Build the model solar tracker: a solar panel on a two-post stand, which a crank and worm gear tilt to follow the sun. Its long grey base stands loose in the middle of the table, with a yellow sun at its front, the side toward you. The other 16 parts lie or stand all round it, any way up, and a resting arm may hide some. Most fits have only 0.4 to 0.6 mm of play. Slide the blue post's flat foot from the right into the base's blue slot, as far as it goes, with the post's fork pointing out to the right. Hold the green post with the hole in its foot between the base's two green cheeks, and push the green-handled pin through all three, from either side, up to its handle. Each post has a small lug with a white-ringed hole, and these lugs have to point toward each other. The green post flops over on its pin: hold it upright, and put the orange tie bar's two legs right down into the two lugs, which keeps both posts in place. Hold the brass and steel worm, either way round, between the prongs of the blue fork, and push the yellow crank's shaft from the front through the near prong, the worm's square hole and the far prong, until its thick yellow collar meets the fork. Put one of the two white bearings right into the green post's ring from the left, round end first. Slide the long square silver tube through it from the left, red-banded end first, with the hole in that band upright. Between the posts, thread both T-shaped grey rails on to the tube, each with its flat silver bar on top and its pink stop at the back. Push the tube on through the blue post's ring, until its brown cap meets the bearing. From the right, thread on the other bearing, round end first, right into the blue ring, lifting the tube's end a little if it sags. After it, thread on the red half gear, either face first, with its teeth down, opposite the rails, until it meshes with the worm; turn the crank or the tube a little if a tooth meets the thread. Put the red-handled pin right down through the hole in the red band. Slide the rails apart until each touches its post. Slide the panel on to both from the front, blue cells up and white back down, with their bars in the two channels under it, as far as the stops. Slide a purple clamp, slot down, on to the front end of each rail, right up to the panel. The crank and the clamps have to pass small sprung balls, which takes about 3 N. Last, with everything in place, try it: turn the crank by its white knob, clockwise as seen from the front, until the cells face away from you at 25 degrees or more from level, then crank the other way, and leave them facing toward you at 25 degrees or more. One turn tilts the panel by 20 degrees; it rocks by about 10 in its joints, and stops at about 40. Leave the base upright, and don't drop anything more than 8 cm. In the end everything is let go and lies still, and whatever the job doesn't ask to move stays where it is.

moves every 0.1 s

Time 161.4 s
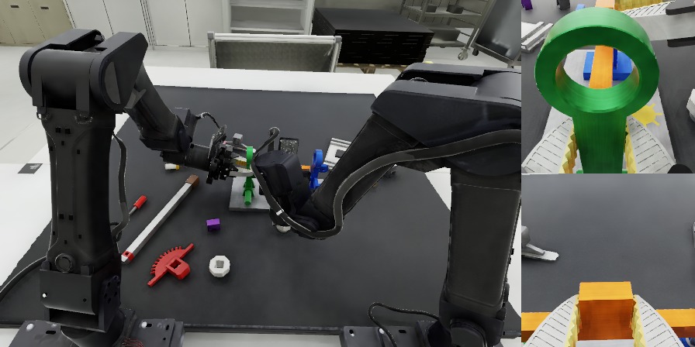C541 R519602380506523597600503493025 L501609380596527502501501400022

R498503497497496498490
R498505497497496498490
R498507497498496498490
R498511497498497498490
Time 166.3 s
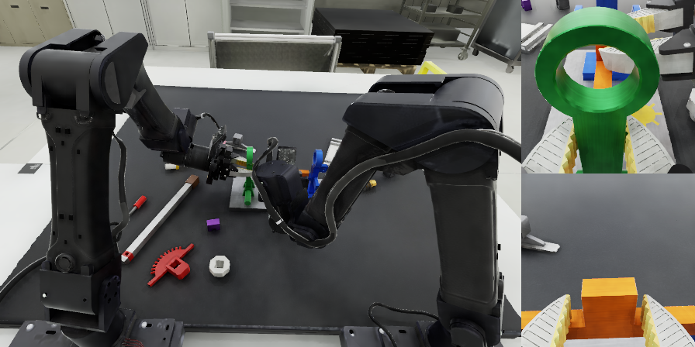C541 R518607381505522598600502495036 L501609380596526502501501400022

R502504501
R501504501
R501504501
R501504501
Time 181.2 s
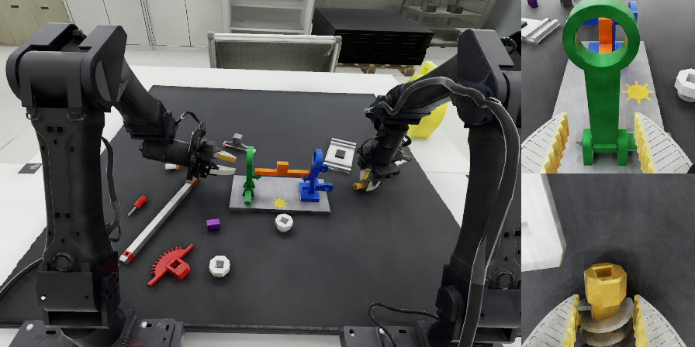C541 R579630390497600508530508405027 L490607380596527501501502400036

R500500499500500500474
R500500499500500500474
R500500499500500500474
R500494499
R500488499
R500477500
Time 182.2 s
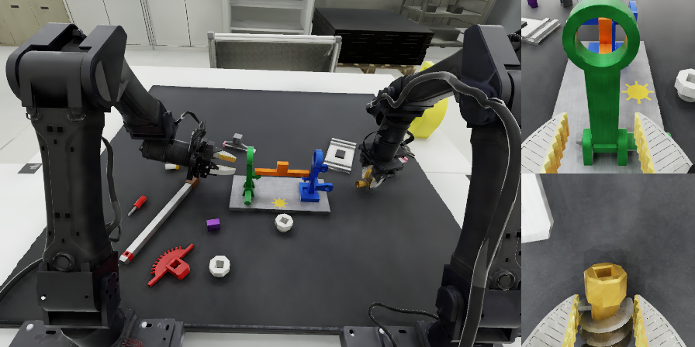C541 R579626388497600503530504405027 L490607380596527501501502400036

R501482509505500500490
R501483508505500500490
R501483508505500500490
R501485508505500500490
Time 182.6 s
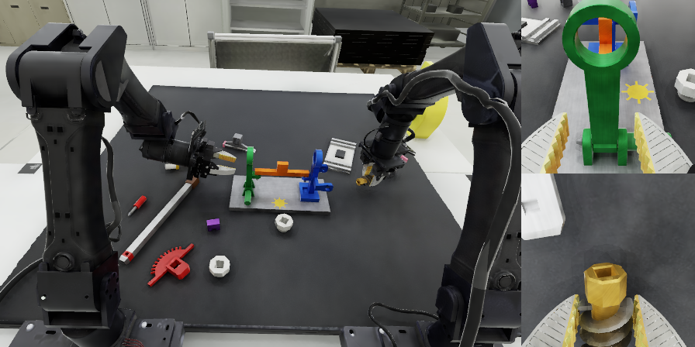C541 R579624388497600505530505405027 L490607380596527501501502400036

R501489506504500500490
R501495502
hold
hold
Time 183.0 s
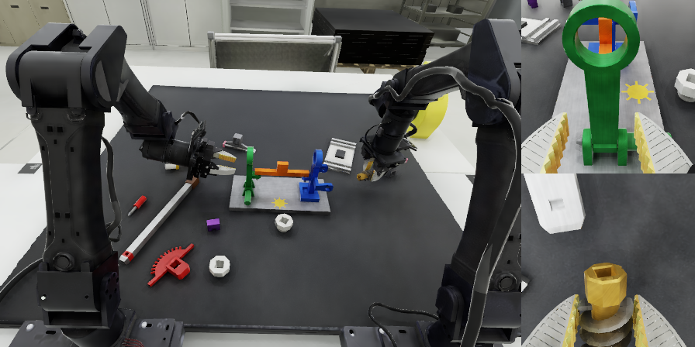C541 R579621390498600508530508405027 L490607380596527501501502400036

hold
R497497498499496502490
R494493497499493505490
R490492496499487508490
R487492497500482511490
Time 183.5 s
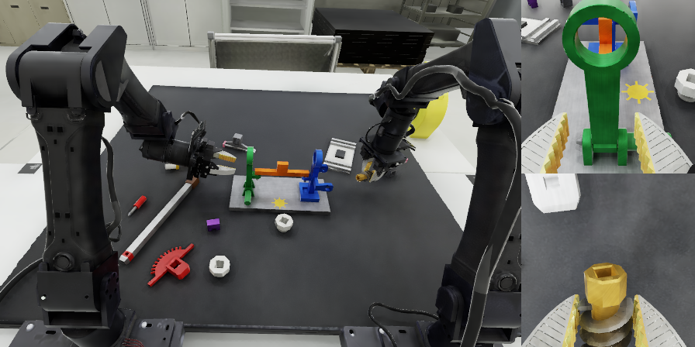C541 R577620388494600505535507406027 L490607380596527501501502400036

R484494496501479514490
R484496495501478515490
R484496494502478516490
R483496494503477517490
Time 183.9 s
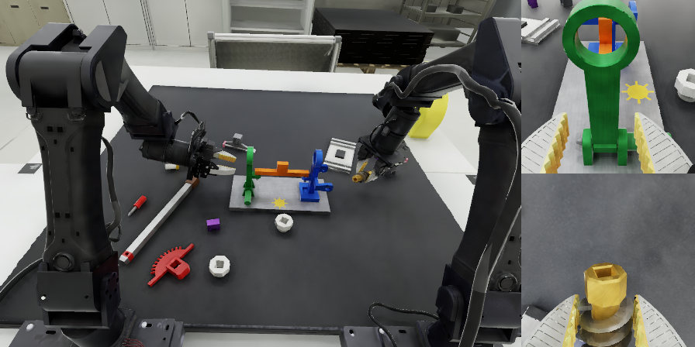C541 R572619385479598501553513416027 L490607380596527501501502400036

R483496495504478518490
R482497494505478519490
R482497494506478519490
R481498493506478519490
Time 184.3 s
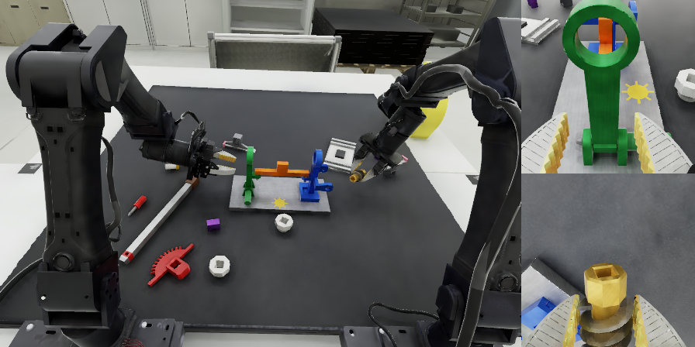C541 R567616384464593500567526430027 L490607380596527501501502400036

R481498492507479520490
R481499492507480520490
R481499491508481521490
R481500490508482521490
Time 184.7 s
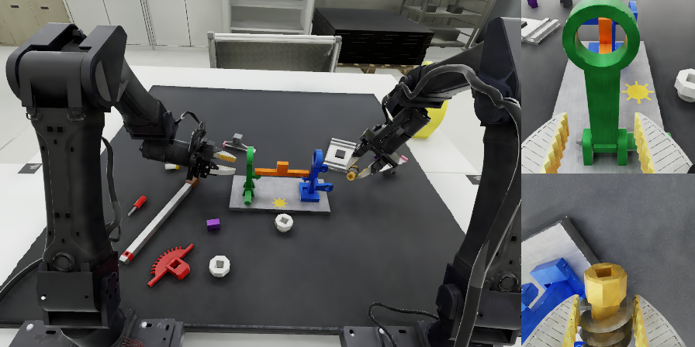C541 R562613384449586501573544447027 L490607380596527501501502400036

R481501489509482522490
R481502488508483522490
R482503488509484522490
R482504489510485522490
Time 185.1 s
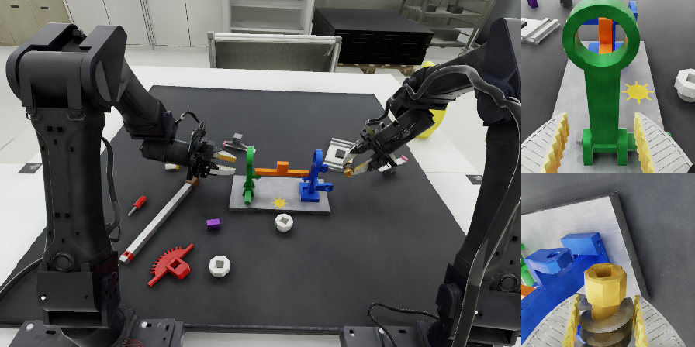C541 R558609383435576502572562467027 L490607380596527501501502400036

R482505489510486522490
R482504490511487523490
R483504491511489522490
R485505492510491520490
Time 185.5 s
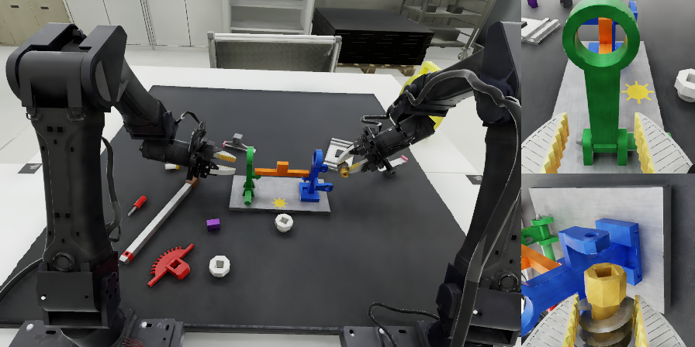C541 R554607382423564502563576486027 L490607380596527501501502400036

R488506493507494517490
R489508494505496514490
R489511494504497513490
R489513494502497512490
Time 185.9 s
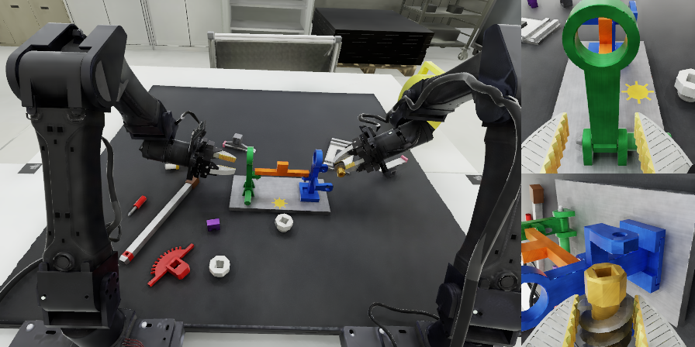C541 R551606381418557503557582496027 L490607380596527501501502400036

R489513493500498511490
R491513493499499509490
R493512493498500507490
R495511493497500506490
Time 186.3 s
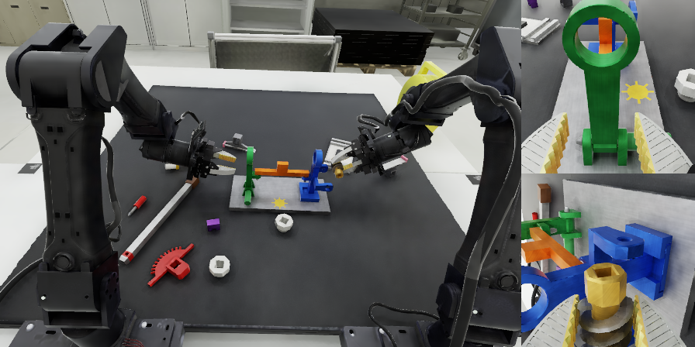C541 R550607382416554504554584499027 L490607380596527501501502400036

R495510493496500506490
R495510493496500506490
R495510493496500506490
R497510494497500505490
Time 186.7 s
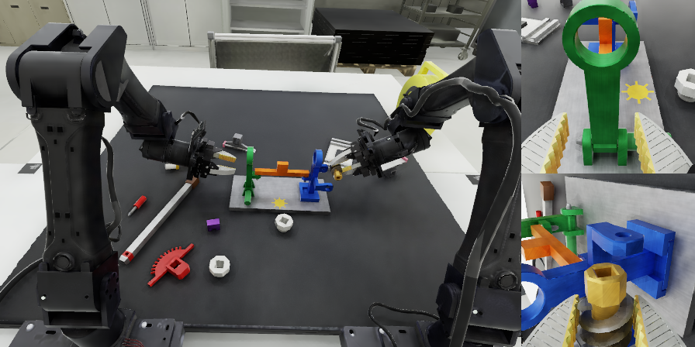C541 R549608380414551503551586497027 L490607380596527501501502400036

R498507497498500503490
R499502499
hold
hold
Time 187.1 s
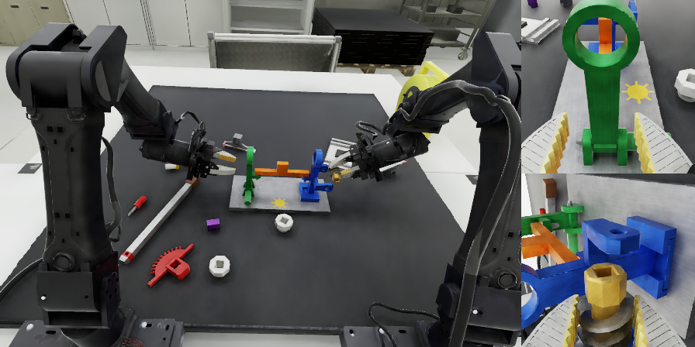C541 R549609380413549502549587497027 L490607380596527501501502400036

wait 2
R500501500
R500501500500499499490
R499502500
R498503500
R497503500
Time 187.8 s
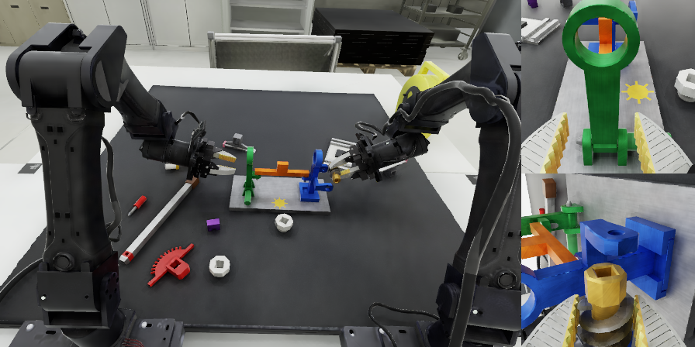C541 R549609380413549502549587497027 L490607380596527501501502400036

R496504500
R495505499
R493506498
R494504498
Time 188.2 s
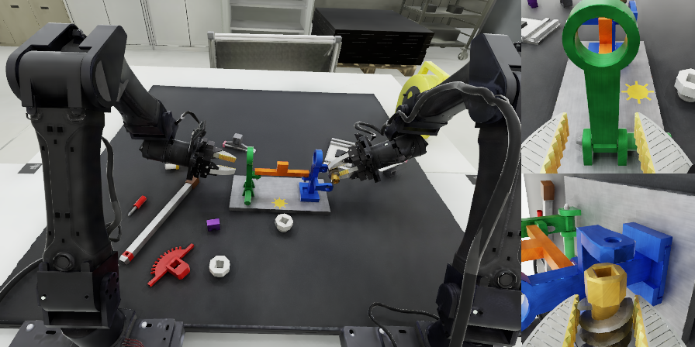C541 R549610381413549503549587499027 L490607380596527501501502400036

R495503497
R496502498
R496502498
R496502498
R496502498
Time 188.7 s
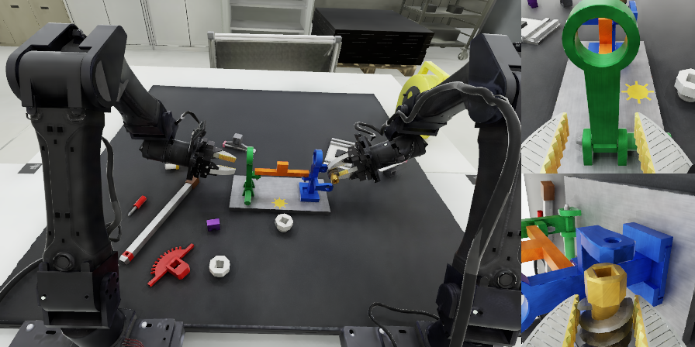C541 R548610381413549503549587499027 L490607380596527501501502400036

R496502498
R496502498
R497502498
R497502498
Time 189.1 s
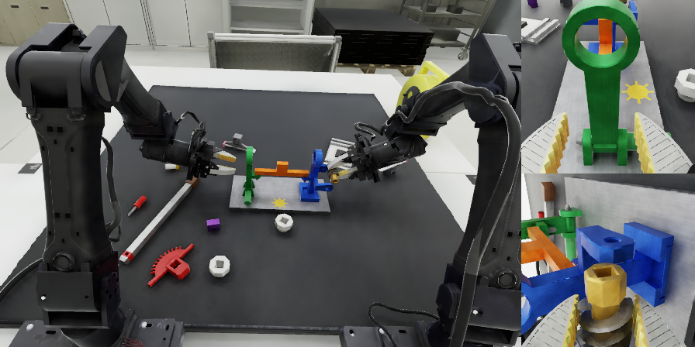C541 R548610381413549503549587497027 L490607380596527501501502400036

R497503498
R498502496
R498501495
R497502495
R497502495
R497502495
R497502495
R497502495
R497502495
R497502495
R497502495
R497502495
R497502495
R498502493
R498501492
R498502492
R498503492
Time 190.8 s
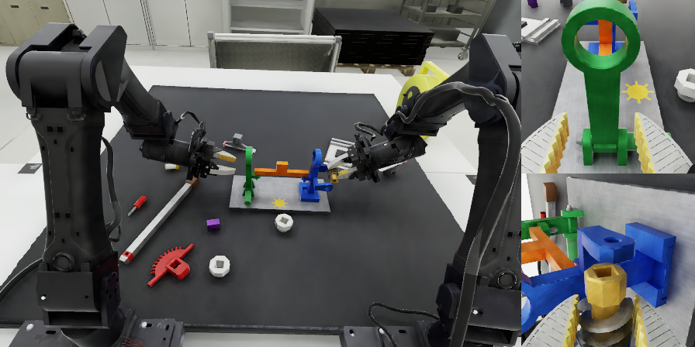C541 R548611380413549503549587497027 L490607380596527501501502400036

R498503492
R500500496
R503499497
R503499497
R503499497
R503499497
R503499497
R503499497
R501501499
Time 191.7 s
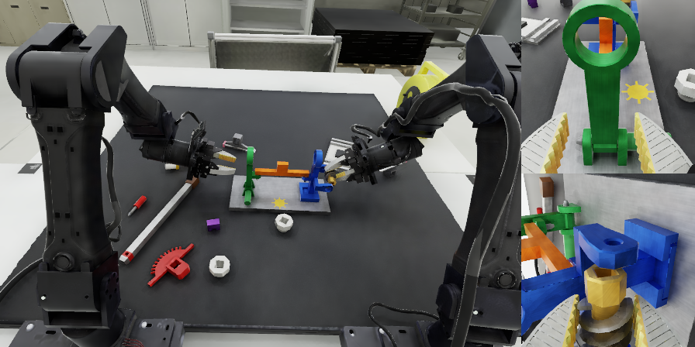C541 R547611380413549502549587498027 L490607380596527501501502400036

R499502500
R499502500
R497503500
R496504501
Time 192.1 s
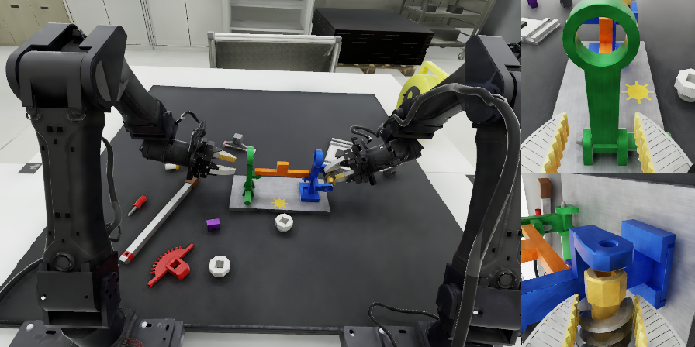C541 R546612380413549502549587498027 L490607380596527501501502400036

R494505501
R494506500
R496504500
R498502500
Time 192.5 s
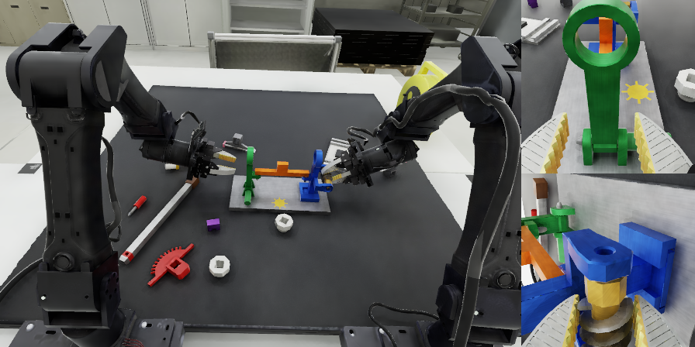C541 R545614380414550502550586498027 L490607380596527501501502400036

hold
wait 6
L492493504499499503500
L484486508499498506500
L473487519501496512500
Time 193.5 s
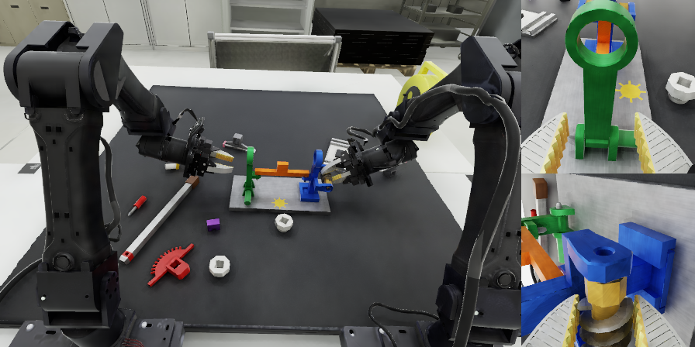C541 R545614380414550502550586498027 L488605380596530501503494400036

L466491526504494518500
L462498527503493522507
L460503525501493524507
L458504525499491524505
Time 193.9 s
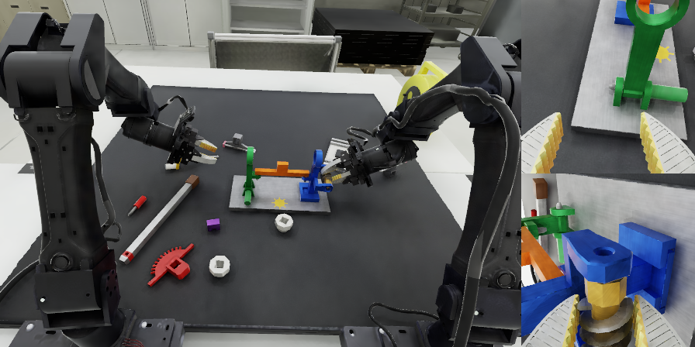C541 R545614380414550502550586497027 L476605388588547507511495401042

L457507524498490524500
L456509522496488524500
L456511522495487523500
L468508515496490517500
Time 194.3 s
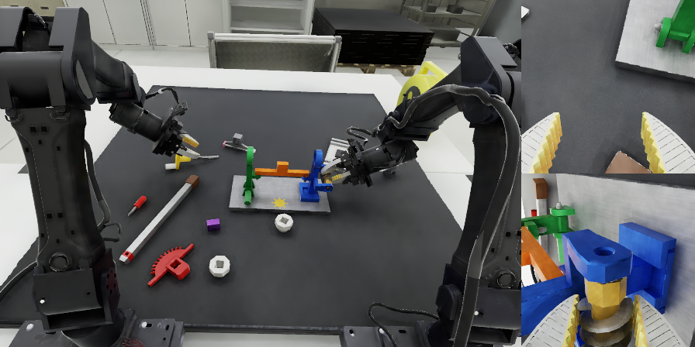C541 R545614380414550502550586497027 L464608395574565515522497403044

L467509515495489516500
L467511515495489516500
L470509514496490514500
L472511512496490512500
